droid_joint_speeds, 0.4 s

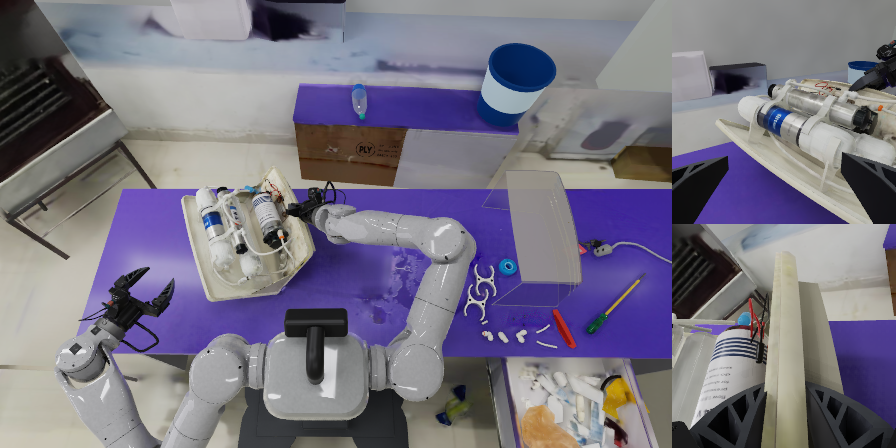R joints -159 68 143 -99 154 -6 -15, 519 103 197, 55 62 -56, 36 -78 -51, 19. L joints 152 -64 -172 -118 -56 22 -65, 242 444 296, 89 -38 -26, -40 -92 -1, 90. Camera -120 -36 1304, 46 0 -89, 1 -100 1

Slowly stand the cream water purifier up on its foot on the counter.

[0.01, -0.05, -0.18, 0.05, 0.04, -0.01, 0.29, 1.00, 0.00, 0.00, 0.00, 0.00, 0.00, 0.00, 0.00, 0.00]
